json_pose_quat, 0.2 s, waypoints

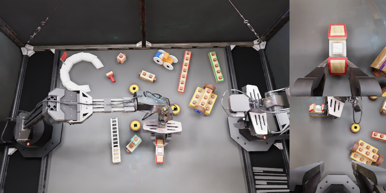R 0 -291 239, -1 44 -90, 100 1 0, 51. L -61 -59 47, -45 3 -89, 7 100 -1, 31. Camera -146 0 925, 31 0 -95, -3 -100 -1
{"right": {"position": [0.000, -0.291, 0.239], "rotation": [0.159, -0.686, -0.692, -0.157], "gripper": 0.051}, "left": {"position": [-0.061, -0.059, 0.047], "rotation": [0.233, -0.037, -0.972, -0.004], "gripper": 0.031}}

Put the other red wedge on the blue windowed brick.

{"right": {"position": [0.000, -0.290, 0.239], "rotation": [0.159, -0.687, -0.692, -0.158], "gripper": 0.052}, "left": {"position": [-0.052, -0.061, 0.044], "rotation": [0.233, -0.027, -0.972, -0.004], "gripper": 0.000}}
